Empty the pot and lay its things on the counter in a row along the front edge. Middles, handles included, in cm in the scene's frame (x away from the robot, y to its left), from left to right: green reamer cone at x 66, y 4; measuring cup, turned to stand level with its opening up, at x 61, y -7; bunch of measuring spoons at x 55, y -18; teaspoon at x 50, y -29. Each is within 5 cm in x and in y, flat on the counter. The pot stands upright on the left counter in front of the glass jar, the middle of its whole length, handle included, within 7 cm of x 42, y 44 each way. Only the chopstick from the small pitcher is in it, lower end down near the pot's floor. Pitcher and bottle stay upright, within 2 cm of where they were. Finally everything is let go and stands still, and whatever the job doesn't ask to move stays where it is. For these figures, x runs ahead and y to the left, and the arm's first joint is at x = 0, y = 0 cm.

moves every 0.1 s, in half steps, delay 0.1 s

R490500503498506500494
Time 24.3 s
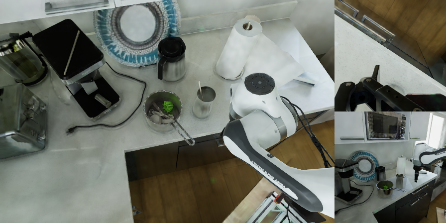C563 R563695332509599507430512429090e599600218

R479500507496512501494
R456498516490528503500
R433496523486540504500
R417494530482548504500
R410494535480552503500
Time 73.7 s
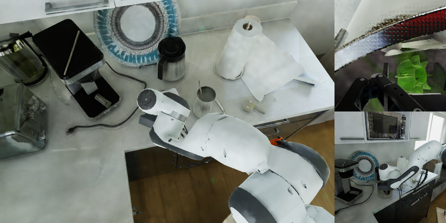C563 R500729372518590539408501540068e556617266

R491514521500500502460
R490510517500500502460
R488506514500500502460
R486506514500500502460
R486506514500500502460
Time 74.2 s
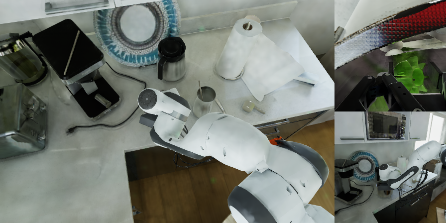C563 R500730373518590539408501540054e556617266

R483494508500500502460
R480480503
R474446487
R470412470
R469378454
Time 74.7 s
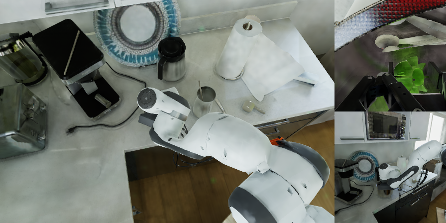C563 R499727373517590540408500540054e557616265

R468356442
R472352445
R479356452
R485392468
R487424478494498499490
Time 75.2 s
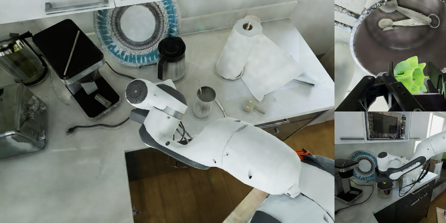C563 R495701365517589542409499541054e562609256

R488464487494498499490
R487490492494498499490
R485502494494498499490
R485504496494500501490
R485504496494500501490
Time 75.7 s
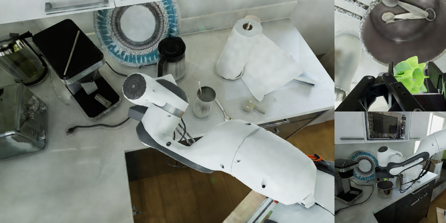C563 R495693364518589542408499540054e565607253

R485504496494500501490
R486504498
R488502502
R490502503
R497502505
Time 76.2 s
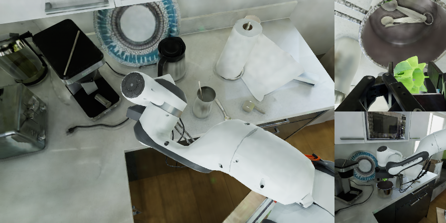C563 R494694363517590540408500540054e564608253

R499502504
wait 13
R499498496
R497498492
R483498480
R472498470500502500490
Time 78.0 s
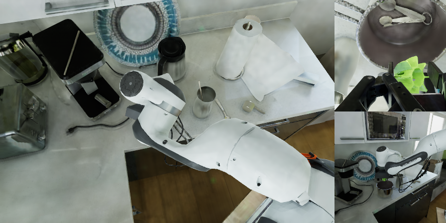C563 R493694363518590540408500540054e563608254

R451498450500506500490
R437496438500510500490
R428496433500512502490
R424498434502512502490
R423502438502514502490
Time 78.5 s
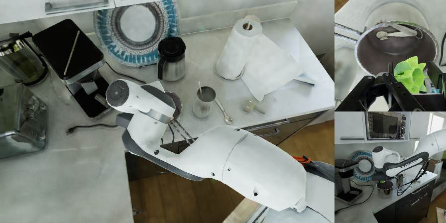C563 R485693354518590539409501541054e561608252

R423508442502514502490
R426522448502514500490
R429534453502514500490
R441558466502514500490
R453576478502512502490
